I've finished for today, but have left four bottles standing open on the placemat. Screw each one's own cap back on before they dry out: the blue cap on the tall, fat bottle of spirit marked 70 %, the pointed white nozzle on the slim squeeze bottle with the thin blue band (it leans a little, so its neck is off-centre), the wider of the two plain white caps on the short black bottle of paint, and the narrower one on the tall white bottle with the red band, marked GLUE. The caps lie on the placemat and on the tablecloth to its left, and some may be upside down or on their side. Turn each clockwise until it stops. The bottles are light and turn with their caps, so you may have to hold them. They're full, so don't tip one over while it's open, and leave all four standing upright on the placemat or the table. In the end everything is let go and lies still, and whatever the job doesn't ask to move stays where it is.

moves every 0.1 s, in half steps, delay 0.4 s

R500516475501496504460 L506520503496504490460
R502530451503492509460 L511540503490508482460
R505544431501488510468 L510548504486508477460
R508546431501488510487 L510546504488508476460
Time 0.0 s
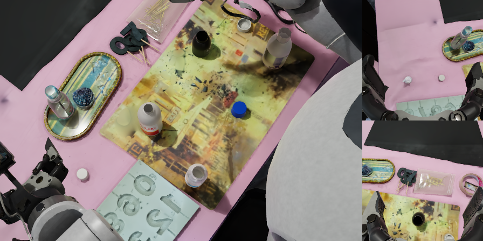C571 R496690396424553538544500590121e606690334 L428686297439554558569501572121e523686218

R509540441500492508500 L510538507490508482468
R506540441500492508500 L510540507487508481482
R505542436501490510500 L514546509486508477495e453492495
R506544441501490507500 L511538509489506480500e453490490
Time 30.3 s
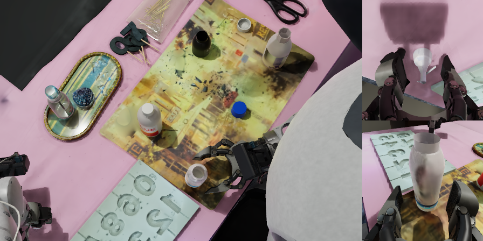C571 R506734302406512467466491593069e630681324 L422745279500600501598499518050e456635225

R493502499 L501506499
R496502501
hold
hold
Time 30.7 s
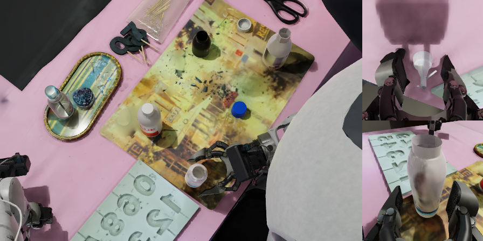C571 R503734301406512467466491593069e628682323 L422746280500600501598499518050e456636226

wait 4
R500500500500500500460 L500500500500500500460
R500500500500500500460 L500500500500500500460
R500500500500500500460 L501500499500500500463
R500500500500500500460 L503500500500500500471
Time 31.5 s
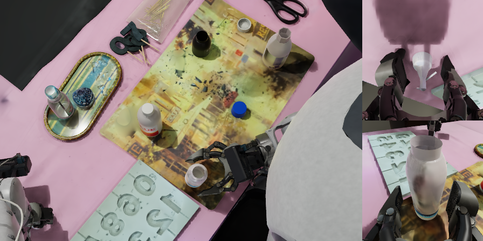C571 R503735301406512467466490593069e628683323 L422747279500600500598499517050e456636226

R500500500500500500460 L503500500500500500471
R500500500500500500460 L500500500500500500471
hold
hold
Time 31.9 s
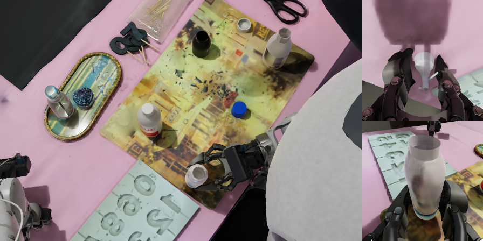C571 R503735301406512467466490593044e628683323 L422747279500600500598500517030e456636226

L503498500
L506496500
L523478506
L537462512500502500490
L551456518
L556456520501504501490
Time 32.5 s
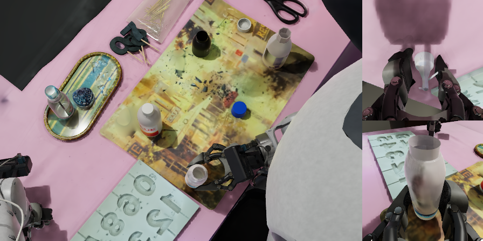C571 R503735301406512467466490593044e628683323 L423746279501600500599499517030e456635225

L559458520
L559462520503504500490
L559464520501504499490
L562466520
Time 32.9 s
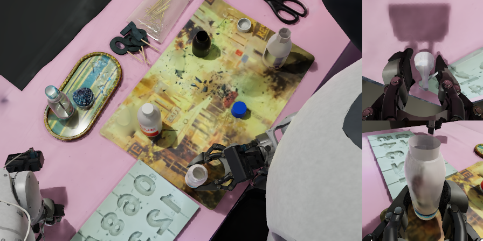C571 R503735301406512467466490593044e628683323 L432739281500600499599500516030e455632221

L563466525501504501490e502502490
L563468522e501504493
L566470522503504500490
L565470521
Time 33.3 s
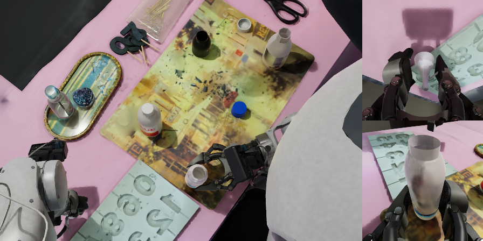C571 R503735301406512467466490593044e628683323 L445733285501600500599499514030e455629218

L563470522500504500490
L565470523500506500490
L566468522
L566468522503504500490
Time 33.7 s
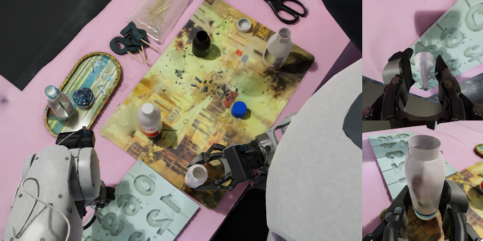C571 R503735301406512467466490593044e628683323 L458727288500600500599500512030e455629218

L565468523
L565468521501504501490
L565466521501506501490
L565466523500506500490
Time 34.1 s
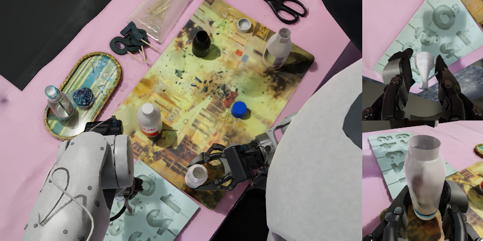C571 R503735301406512467466490593044e628683323 L472722292500600500600500509030e455629221

L565468523
L565468523503504500490
L561472519e498478547
L538480513500504500490e498472538
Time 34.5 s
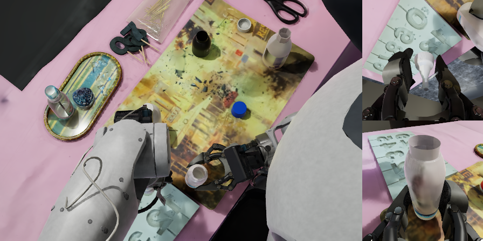C571 R503735301406512467466490593044e628683323 L485716295500600499600500507030e454628227

L527488510
L530494510
L532496510503502500490
L528496509
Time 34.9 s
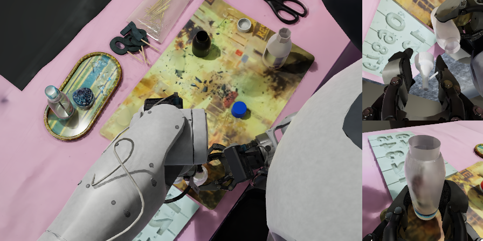C571 R503735301406512467466490593044e628683323 L497711298501600500600499504030e454627235

L521496510e503484525
L517496509500502500490e501480527
L510496504
L508498506
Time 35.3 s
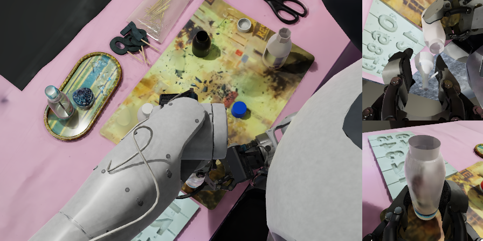C571 R503735301406512467466490593044e628683323 L502710300500600500600500503030e455625240

L511498506
L511498506
L507498504
L503498503e500486508
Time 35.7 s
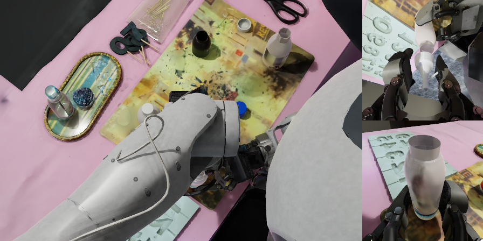C571 R503735301406512467466490593044e628683323 L506710301500600500600500502030e455624244

L500498503e501486507
L497498503
hold
hold
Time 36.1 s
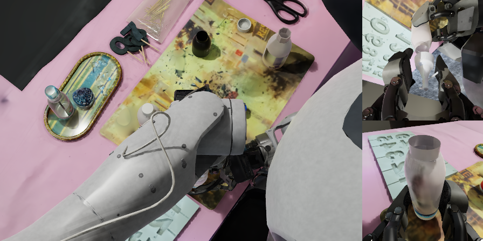C571 R503735301406512467466490593044e628683323 L508710301501600500600499502030e456624246

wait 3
L496508501
L493518499
L496522496
L499522493
L497520494
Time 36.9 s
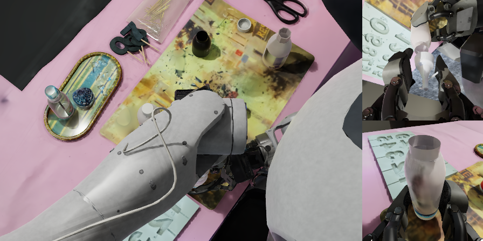C571 R503735301406512467466490593044e628683323 L507710302500600500600500503030e456623246

L499520496
L500518497
L500514497500522500490
L501510499500542500490
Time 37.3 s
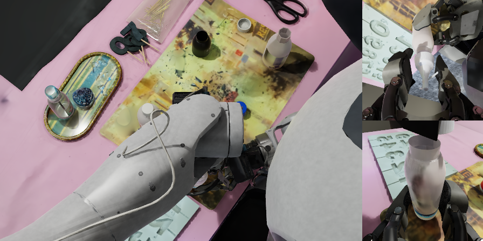C571 R503735301406512467466490593044e628683323 L507714301500600500600500503030e456624246

L500508497499548501490
L500508497499548501490
L499508499500552500490
L499510499500556500490
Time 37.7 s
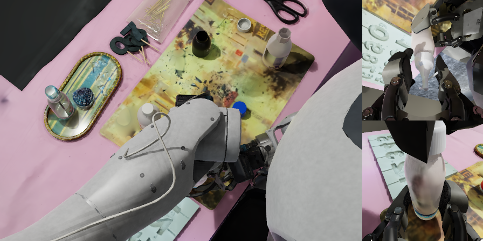C571 R503735301406512467466490593044e628683323 L507717301500600500599500488030e456624247

L500510497500556500490
L500508497500556500490e503496509
L499506499499556501490e503498506
L500504497499554501490
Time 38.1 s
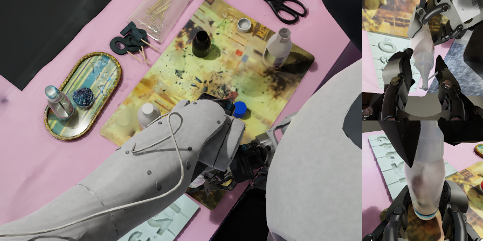C571 R503735301406512467466490593044e628683323 L507718301501600500587500451030e456621250

L500502497500556500490
L500502497500556500490
L500500497500556500490
L500500497500556500490
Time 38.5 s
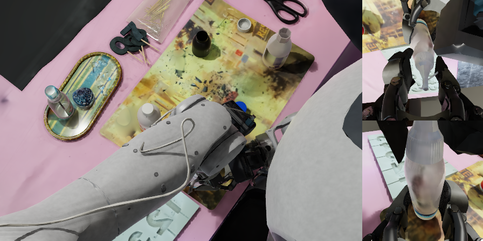C571 R503735301406512467466490593044e628683323 L507718301500600500560500420030e457618252

L500500497500556500490e500500500
L500502497500556500490e500506497
L500504497500554500490
L500506497500556500490
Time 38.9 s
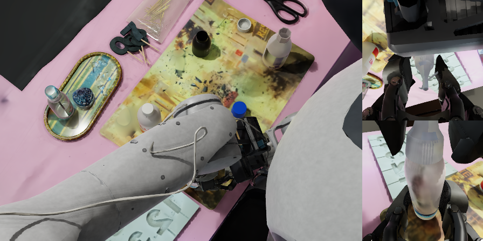C571 R503735301406512467466490593044e628683323 L507718301500600500523500403030e457615253

L500506497500552500490
L500504497500546500490e505478514
L500500500500500500490
L500500500500500500490
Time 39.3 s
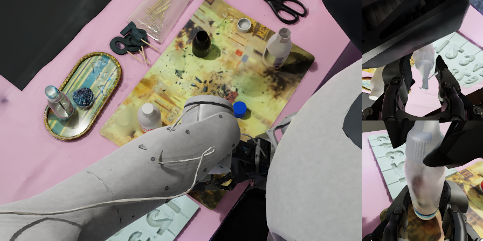C571 R503735301406512467466490593044e628683323 L507718300500600500481500402030e458615254

L500502500500508500490
hold
hold
L500502500500514500490
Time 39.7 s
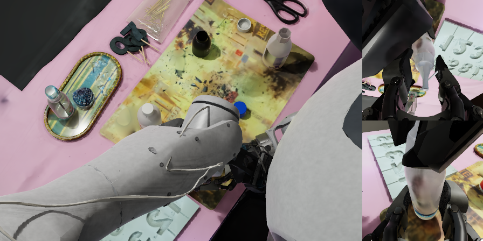C571 R503735301406512467466490593044e628683323 L507718300501600500467501406030e458612255

L500502500500526500490
L500500500500500500490
L500500500500500500490
L500500500500506500490
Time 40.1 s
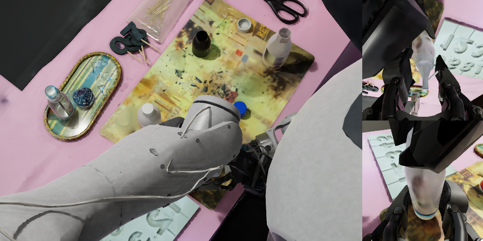C571 R503735301406512467466490593044e628683323 L507718300501600500461500408031e458613255

hold
hold
hold
R501500499500500500538 L500500500500500500525
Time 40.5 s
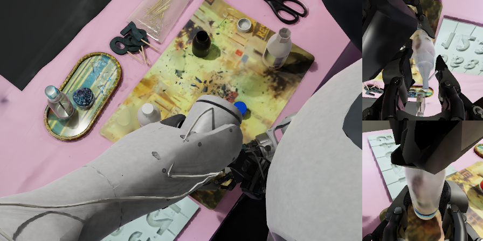C571 R503735301406512467466490593044e628683323 L507718300501600500456500410031e458613255

R503500500500500500538 L500500500500500500525
R503500503500502500534 L503500500500500500521e511468520
R503500506500502500514 L503500500500500500505e515456527
R525498514500506503500 L506496494499486501500
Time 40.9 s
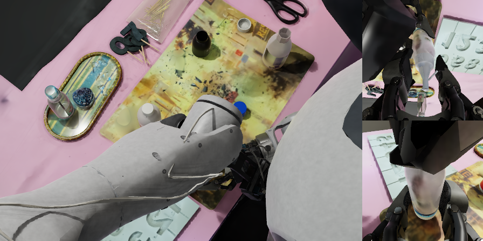C571 R503735301406512467466490593048e628683323 L507718300501600500456500410032e458612256

R548494523500512506500 L520494492500470500500
R563498533499516504500 L527492496499464499500e514480523
R565496537497516503500 L530492505500464497500e514484526
R562496546499516501500 L522494514500464500500
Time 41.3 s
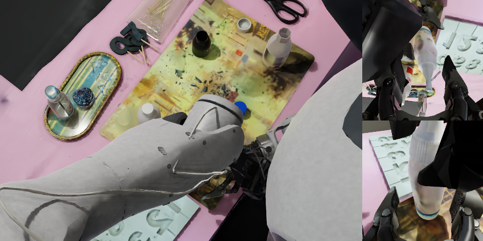C571 R504733301406510468467490594081e630681323 L508718300501600500461501408054e460608259

R559496549499516501500 L525494517500464500500
R557496553500516500500 L524496527501462499500
R556498552500518500500 L521500530500462497500
R556498552499518499500 L518504536499462499500
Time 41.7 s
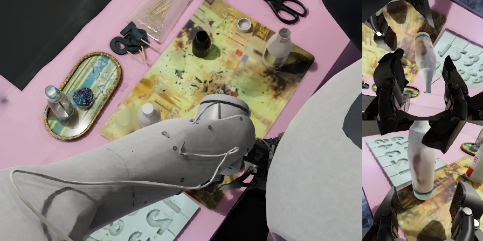C571 R516732308403507478477491597081e637676322 L513716301502600500486500401054e462607262

R556500552499516496500 L517506537500462500500
R556498554499518496500 L515510541501462501500e511534520
R555498553499518496500 L514512543500462500500e510538518
R556500549499518496500 L518514544500460497500
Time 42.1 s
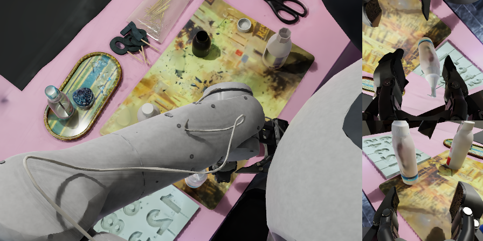C571 R526731317401505489489493599081e644670322 L517716306503600500514500401054e464610266

R556498552500518494500 L515514544500460500500
R557498550499518493500 L515514541500462500500
R559498552500520494500 L516514543500462500500
R559500552499520496500 L516516543501460501500
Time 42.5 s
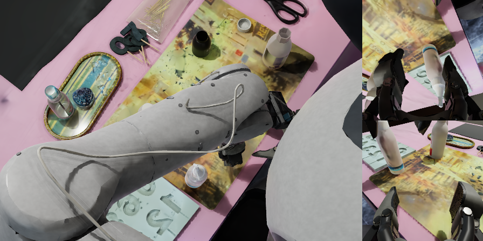C571 R536730327400507501501495600081e650664321 L520718315502600501541500409054e466616270

R557500550499520496500 L518516541501462501500
R555500550499518496500 L519518537500462500500e524540519
R555500553500518497500 L518518538500462500500e525542517
R552500556500518497500 L521522538500460500500
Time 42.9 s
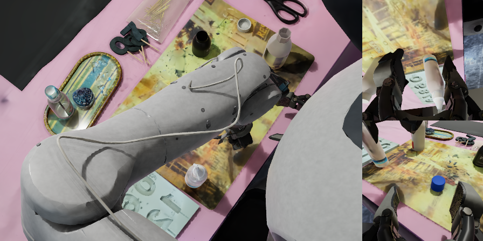C571 R547729337402511514513496599081e654658320 L523721323501600501565500424054e470622274

R552506556500516497500 L521524538500460500500
R546506558500514500500 L519526537500462500500
R545508563500512500500 L518528536499462501500
R528506540500508500500 L511516523500478500500
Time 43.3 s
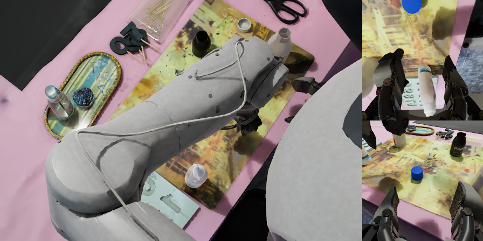C571 R557729347404512526526497597081e657653319 L526725330501600501583500444054e475629278

R522506537501506501500 L510514518501480501500
R521504541 L508518523501476501500
R521504547501506501500 L512518524501476501500
R514502531 L507510516501486501500
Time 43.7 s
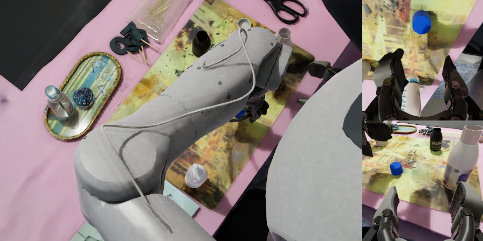C571 R565729356406512533533498594081e657652319 L529729336501600500594499465054e480636281

R510502524 L505508514501490501500e513518502
R510502527 L503508514501488501500e514520500
R511502528501502501500 L507508513501486501500
R510502524 L504506513501488501500
